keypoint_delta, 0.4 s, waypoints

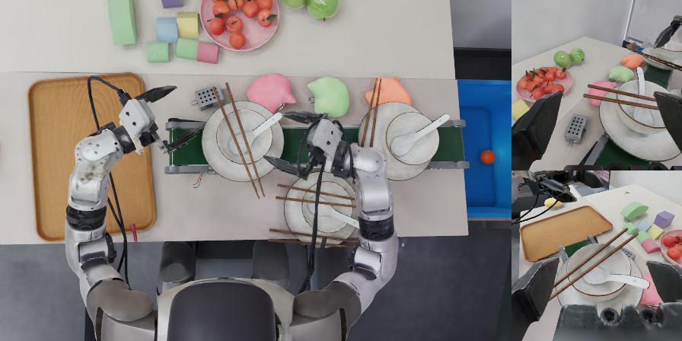R 100 714 145, -89 34 32, 37 10 92, 84. L -75 709 196, 83 19 53, 55 -6 -83, 85. Camera 934, 8 99 12, 100 -8 0

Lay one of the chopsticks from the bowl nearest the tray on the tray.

R485493495525511569493509460
